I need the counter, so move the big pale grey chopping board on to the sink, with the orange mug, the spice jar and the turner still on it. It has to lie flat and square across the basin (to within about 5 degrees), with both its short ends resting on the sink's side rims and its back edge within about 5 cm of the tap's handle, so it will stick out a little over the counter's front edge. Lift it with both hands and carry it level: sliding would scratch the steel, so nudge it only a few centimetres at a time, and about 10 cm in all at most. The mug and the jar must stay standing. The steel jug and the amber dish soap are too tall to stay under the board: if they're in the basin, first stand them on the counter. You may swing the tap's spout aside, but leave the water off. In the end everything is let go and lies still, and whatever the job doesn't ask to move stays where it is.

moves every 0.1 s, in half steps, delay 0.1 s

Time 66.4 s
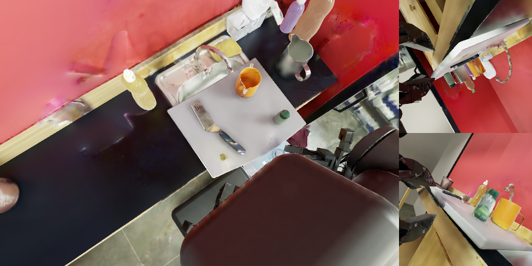C578 R580720280402500518509586550058e617641251 L530719249539500592546413480056e478651157

hold
hold
hold
hold
hold
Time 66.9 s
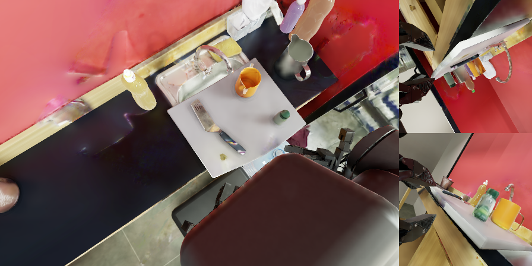C578 R580720280402500518509586550058e617641251 L530719249539500592546413480056e478651157

hold
hold
hold
hold
hold
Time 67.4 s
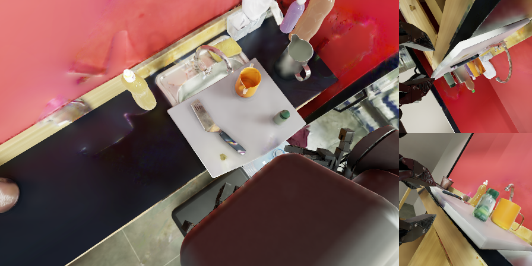C578 R580720280402500518509586550058e617641251 L530719249539500592546413480056e478651157

done
